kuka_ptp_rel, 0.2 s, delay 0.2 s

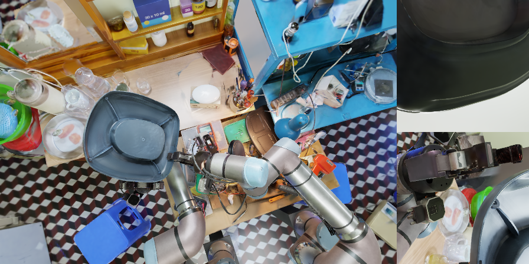R joints 116 -73 68 -139 -60 76, 572 305 485, 42 75 -51, 33 40 85, 7. L joints 98 -48 73 -298 -97 -26, 508 432 505, -4 -12 99, 33 94 13, 88. Camera 516 227 1229, 14 -5 -99, -31 -95 0

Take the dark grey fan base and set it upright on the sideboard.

R: PTP_REL {A1 1.47, A2 1.21, A3 -3.04, A4 0.07, A5 0.97, A6 0.42}
R: GRIP(0.0)
